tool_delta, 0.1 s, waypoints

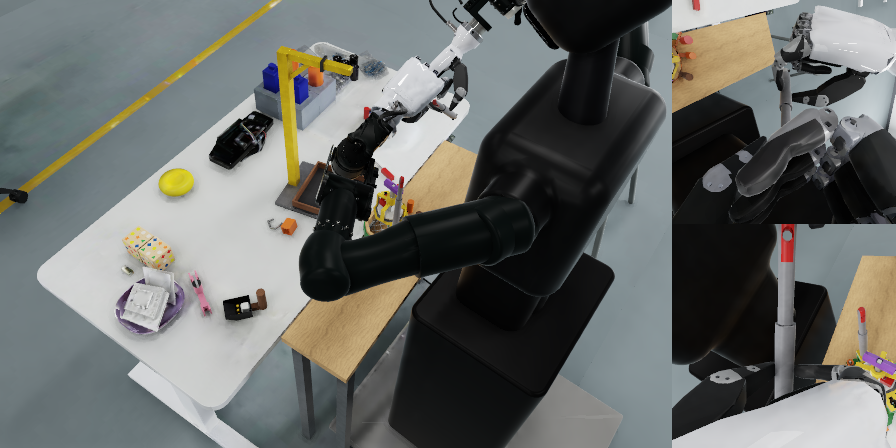R 236 782 930, 11 61 -78, -92 36 15, 14, tips -15 126 190, -16 168 199, -26 128 150, -48 134 143, -69 139 137. L 189 710 872, 56 72 41, 56 -69 45, 27, tips 57 131 192, 60 181 201, 60 135 146, 80 139 136, 101 145 128. Camera 1143, 0 78 62, 100 0 0

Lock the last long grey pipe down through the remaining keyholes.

R500500500500499500486t500500500i500500500 L498500513500500500503t500500500i500500500
